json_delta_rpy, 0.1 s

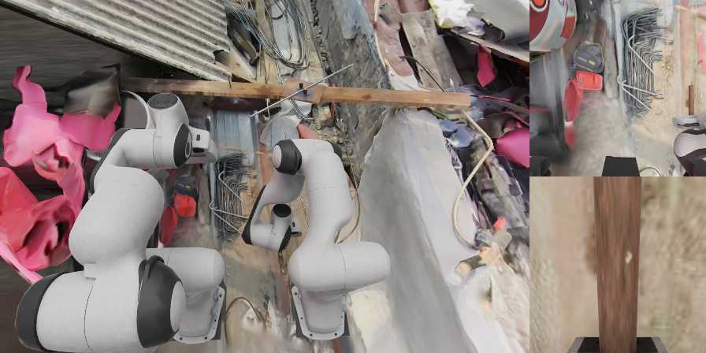R 266 -94 -100, -5 1 -100, 9 -100 -1, 20. L 334 214 418, 0 1 -100, 0 -100 -1, 78. Camera -192 -11 1216, 51 -2 -86, -3 -100 1

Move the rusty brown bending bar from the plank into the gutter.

{"right": {"grip": 0.00}}
